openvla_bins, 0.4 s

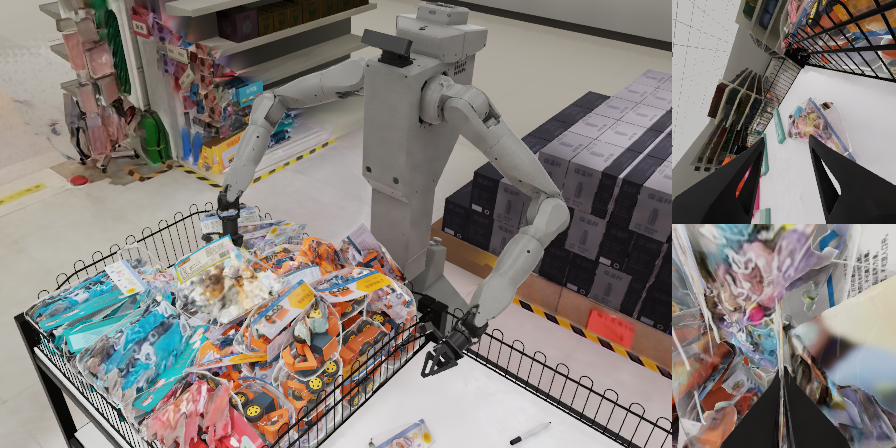R -379 126 2159, 3 98 17, -46 -14 88, 2. L 257 410 1635, -70 57 -44, -24 39 89, 53. Camera 1482, 0 -83 -56

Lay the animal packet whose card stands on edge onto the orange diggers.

132 95 98 120 112 126 0 120 89 103 122 131 132 156
